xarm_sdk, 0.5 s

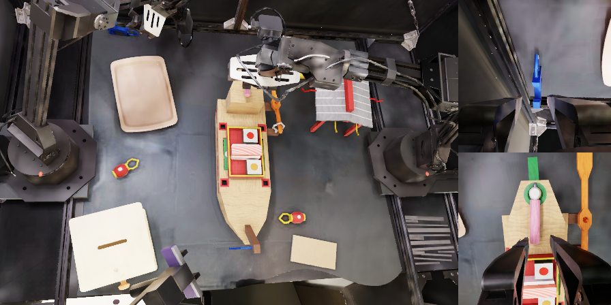R 143 1 175, 28 2 -96, -1 -100 -2, 24. L 382 297 68, 14 58 -80, -99 12 -9, 27. Camera -255 197 861, 31 -18 -93, -4 -98 18
right.set_servo_cartesian([142.5, 0.7, 174.5, -178.8, -16.3, -0.6])
right.set_gripper_position(390)
left.set_servo_cartesian([382.4, 296.6, 68.4, -173.5, 36.3, -92.9])
left.set_gripper_position(431)

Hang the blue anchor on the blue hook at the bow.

right.set_servo_cartesian([142.6, -2.4, 174.8, -178.9, -16.3, -0.8])
right.set_gripper_position(407)
left.set_servo_cartesian([383.5, 301.2, 61.9, -176.2, 38.2, -94.5])
left.set_gripper_position(421)
